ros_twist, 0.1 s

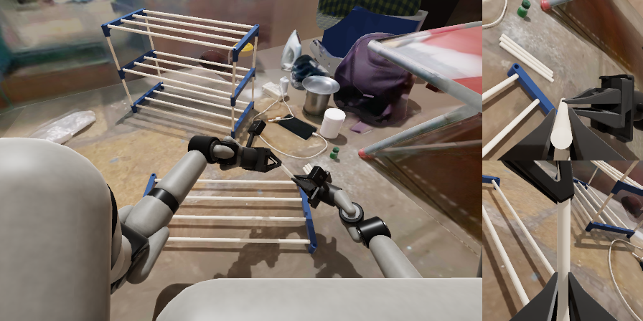R 538 -114 176, 67 71 -21, 72 -57 38, 9. L 556 -52 228, 25 -85 -46, -64 -50 59, 11. Base. Camera 65 60 747, 69 -1 -72, 0 -100 1

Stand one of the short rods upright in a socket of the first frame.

right_twist: {linear: {x: 0.000, y: 0.000, z: 0.000}, angular: {x: 0.00, y: 0.00, z: 0.00}}
right_gripper: {position: 0.000}
left_twist: {linear: {x: -0.005, y: -0.001, z: -0.005}, angular: {x: 0.00, y: 0.00, z: 0.00}}
left_gripper: {position: 0.000}
cmd_vel: {linear: {x: 0.000, y: 0.000}, angular: {z: 0.00}}
